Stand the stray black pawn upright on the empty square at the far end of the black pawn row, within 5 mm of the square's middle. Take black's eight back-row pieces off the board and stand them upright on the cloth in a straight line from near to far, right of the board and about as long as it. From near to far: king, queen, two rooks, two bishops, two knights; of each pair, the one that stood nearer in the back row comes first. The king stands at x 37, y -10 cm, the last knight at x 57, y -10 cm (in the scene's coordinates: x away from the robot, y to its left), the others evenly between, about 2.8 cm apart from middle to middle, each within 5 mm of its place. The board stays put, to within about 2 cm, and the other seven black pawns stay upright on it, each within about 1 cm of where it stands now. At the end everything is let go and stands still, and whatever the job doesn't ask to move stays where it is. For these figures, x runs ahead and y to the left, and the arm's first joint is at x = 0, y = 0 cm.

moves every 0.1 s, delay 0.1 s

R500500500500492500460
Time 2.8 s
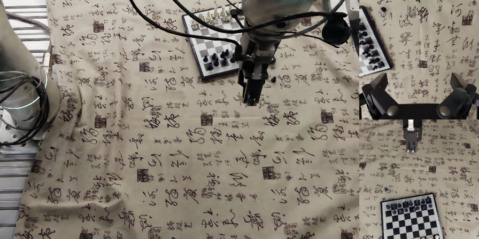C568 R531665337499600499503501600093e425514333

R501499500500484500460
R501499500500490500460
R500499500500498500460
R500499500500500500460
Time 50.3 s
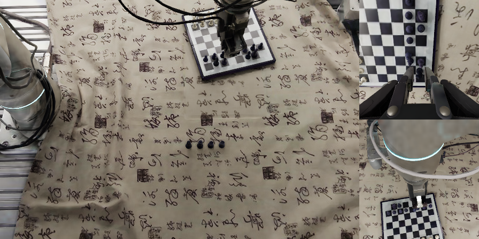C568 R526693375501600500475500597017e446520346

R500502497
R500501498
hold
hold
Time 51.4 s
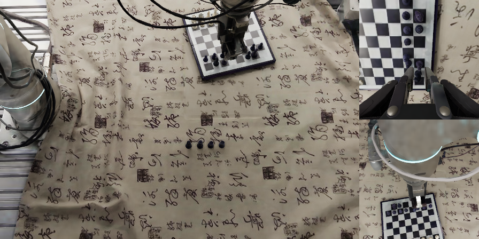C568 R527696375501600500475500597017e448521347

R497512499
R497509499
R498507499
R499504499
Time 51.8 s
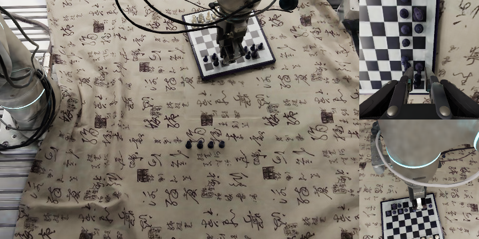C568 R526700375500600500475500597017e451523349

R499502500
R500501500500500500482
R500500500500500500482
R500500500500500500483
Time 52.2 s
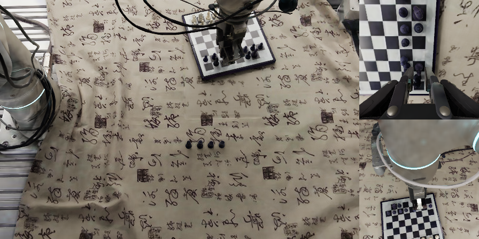C568 R526701374500600500475500597013e452523349

R500499500500500500490
R500499500500500500490
R500498500500500500490
R501496500
R503494501
R505490502
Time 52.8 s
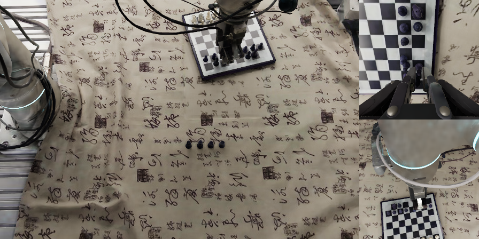C568 R526700374500600499475500597010e451523349

R505487502
R505482499
R505479495
R505485497
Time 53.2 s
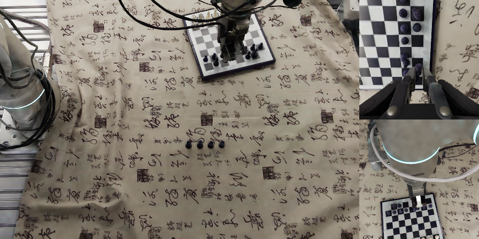C568 R526696373499600499475501597010e449522347

R505493500
R501498501
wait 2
R503501488e501500496
R510506456e506502486
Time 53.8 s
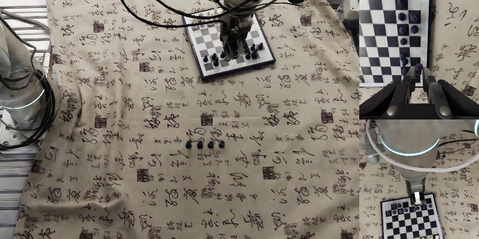C568 R528693372500600500475500597010e447521345

R514512415e511505474
R507519384500503500490e513507464
R495521375500505501490e511508459
R483521389500506502490e508507462
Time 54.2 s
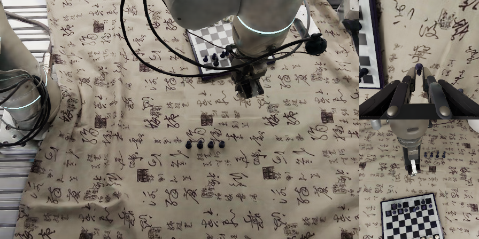C568 R533697341502600500471500596010e450522336

R484515425500505501490e504505473
R490508466500503501490e502503487
R495503492
R499501501
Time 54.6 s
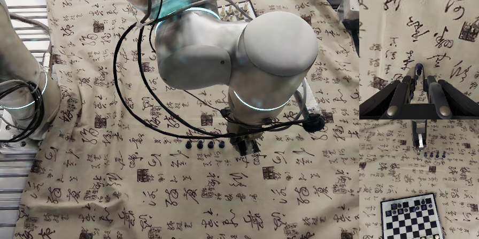C568 R530701316500600500475500597010e452524327

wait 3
R499503500
R498506500
R498506500
R497506500
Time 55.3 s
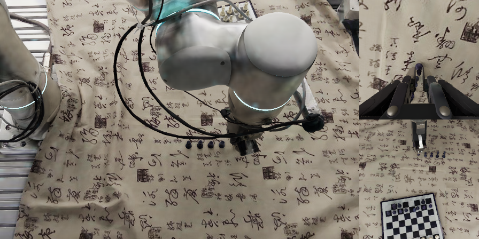C568 R530702316500600500475500597010e452524327

R498504500
R499503500
hold
hold
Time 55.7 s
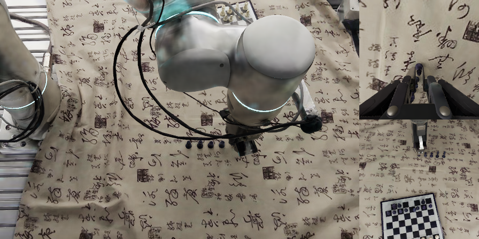C568 R529703316500600500475500597010e453525327

R500501499500500500514
R500501499500500500507
R499501500500500500507
hold
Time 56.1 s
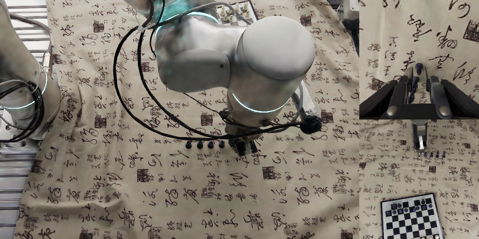C568 R529704316500600500475500597018e454525327

R500497500
R502494499
R504489499
R506486500
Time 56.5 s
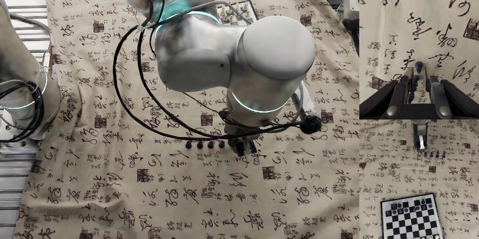C568 R528703316499600500475500597017e453524327

R506481500
R505479500
R505484500
R505492501
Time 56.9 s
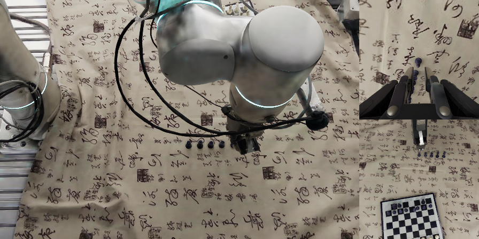C568 R529697316499600500475500597017e449522327

R502498501
hold
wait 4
R506499512e502500504
R520497545e510502515
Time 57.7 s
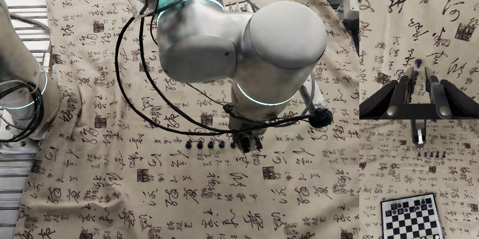C568 R530696317500600500476500597017e448522328

R535496588e518505530
R539495624500496499500e522508542
R531495638500495499500e520509548
R516496627500495499500e514508546
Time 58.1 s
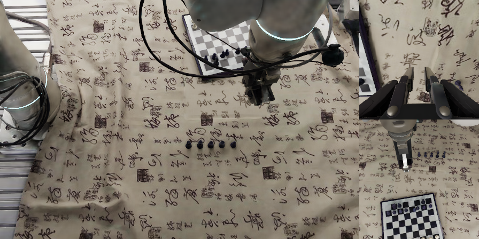C568 R540694350500600500479500598017e453524338

R506497588500495499500e508506533
R501499540500497500500e504503516
R501501508
R501501498
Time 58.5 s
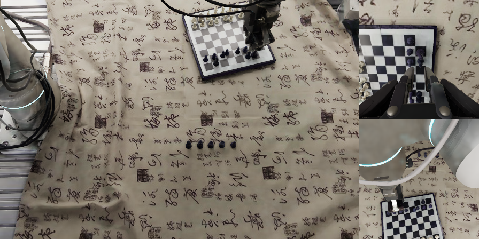C568 R543693379500600501475500597017e456525349

R500501498
hold
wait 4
R500505500
R499509500
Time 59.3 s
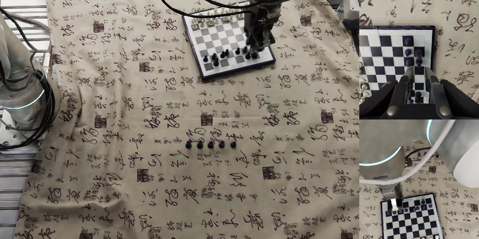C568 R543694379500600500475500597017e457526349

R499511500
R498512499
R498512499
R498512499
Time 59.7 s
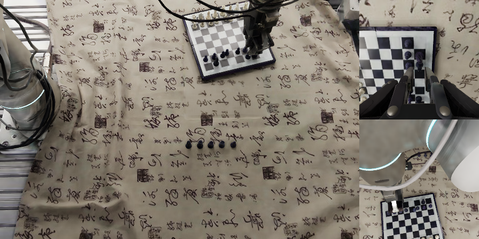C568 R543697379501600501476500597017e459527350

R499509499
R499506499
R500503500
R500502500
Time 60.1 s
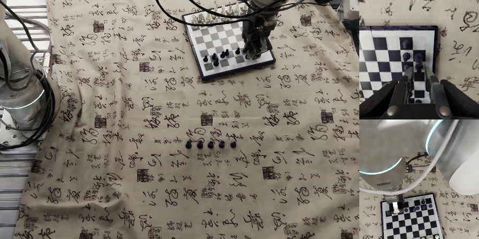C568 R543700379500600500476500597017e461528351

R500501500500499500483
R500500500500499500483
R500500500500500500483
R500499500500500500490
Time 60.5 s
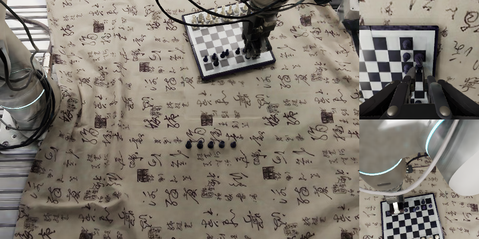C568 R543700379500600500475500597010e461528351

R500499500500500500490
R500498500500500500490
R501496500
R503494501
R505490502
R505486502
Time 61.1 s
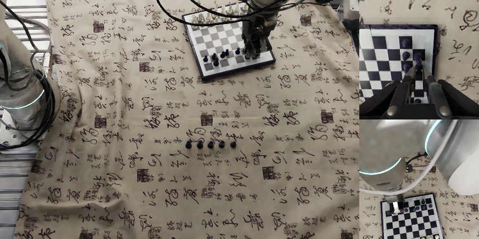C568 R542700379499600500475500597010e460528351

R505483499
R505481496
R505480488
R505479481
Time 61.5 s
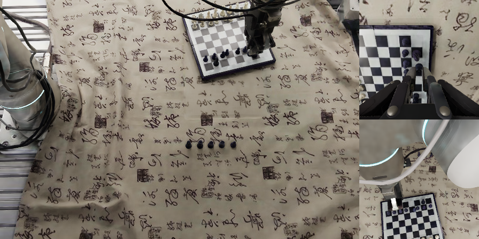C568 R543694377499600500475500597010e457526349

R505485486
R504492495
R501498500
hold
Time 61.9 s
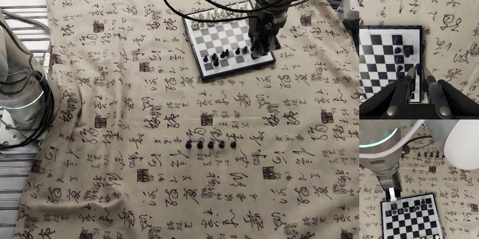C568 R544690373500600500475500597010e455524346

hold
R501502487e500500496
R502509453e503501485
R498518411e505502471
R486526380499503501490e505503461
R471530374499504502490e502504457
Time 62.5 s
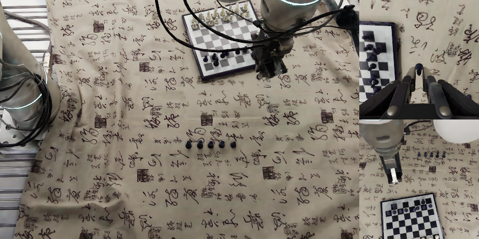C568 R547693352502600501471500596010e455525340

R464527392499504502490e500503462
R469519430500504502490e498502474
R481510470500503501490e499501488
R494504493
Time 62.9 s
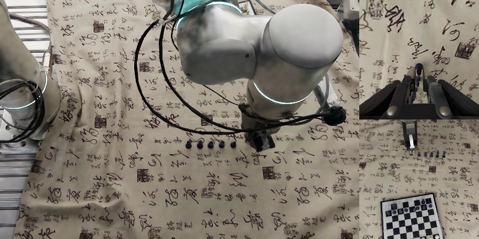C568 R537701317501600500475500597010e456526327

R498502501
hold
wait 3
R498503500
R498505500
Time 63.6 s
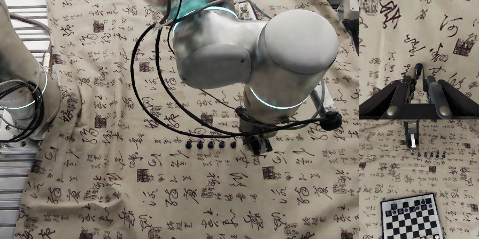C568 R537701316501600500475500597010e456526327

R498506500
R498506500
R499504499
R499503499
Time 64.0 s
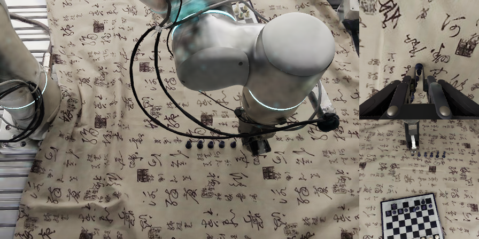C568 R536703316501600500475500597010e457526327

hold
hold
R500501500500500500514
R500501500500500500508
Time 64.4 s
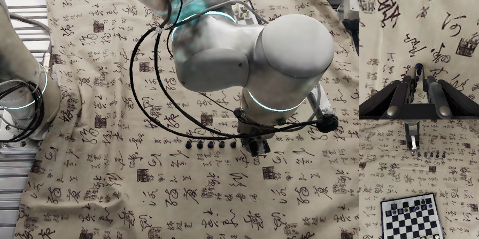C568 R536703316501600500475500597010e457527327

R500501500500500501508
hold
R502497500
R503493500
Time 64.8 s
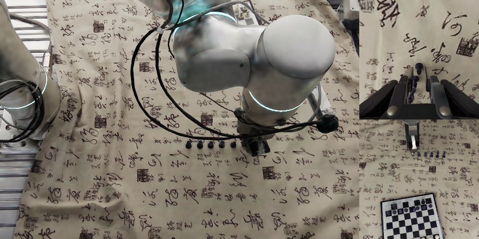C568 R536704316500600500475500597017e457527327

R504489500
R505485500
R505481500
R505479500
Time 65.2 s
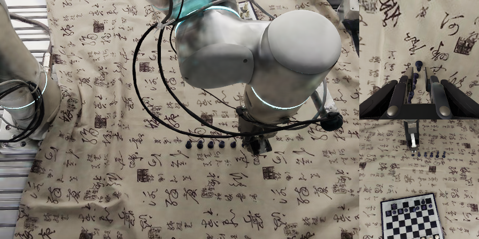C568 R536700316499600500475500597017e455526327

R505485500
R504492500
R501497500
hold
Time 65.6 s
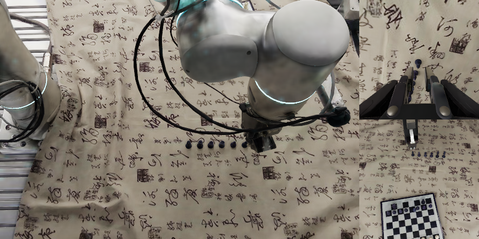C568 R537696316500600500475500597017e452524327

hold
hold
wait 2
R500500509e499499503
R498499532e498497511
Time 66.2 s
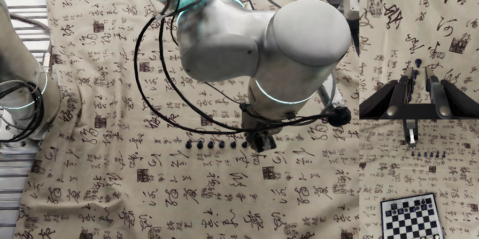C568 R537696316500600500476500597017e451524328

R494498563e495495523
R487497589e491493531
R478497600500496500500e487492534
R470497598500496500500e484492533
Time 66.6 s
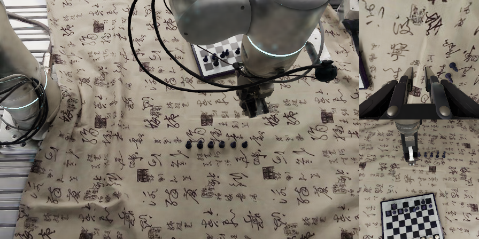C568 R534695341500600500478500598017e449522335

R464498587500496500500e483493528
R466498567500496500500e484494521
R475499541500497500500e489496513
R488500517e495498506
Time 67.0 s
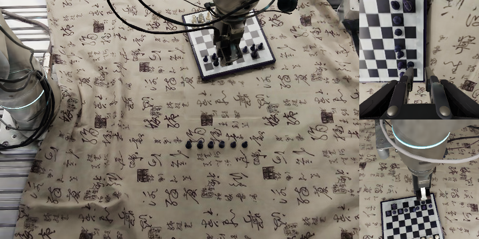C568 R523693371500600501476499597017e444519344

R496501502
R499501498
hold
hold
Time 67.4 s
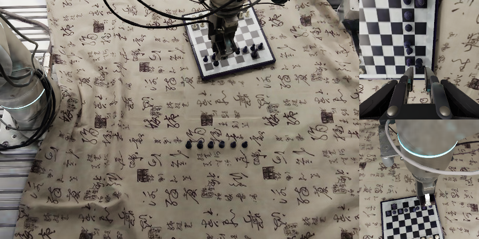C568 R521693374500600501475500597017e443519346

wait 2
R500506500
R499511500
R497515498
R496515498
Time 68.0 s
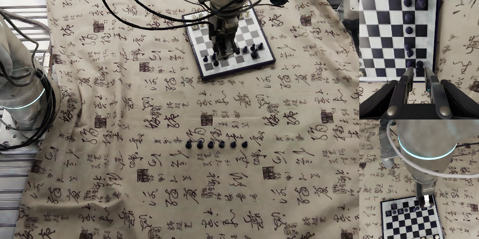C568 R521695374501600501475499597017e444520346

R497511498
R497508499
R498506499
R499504499
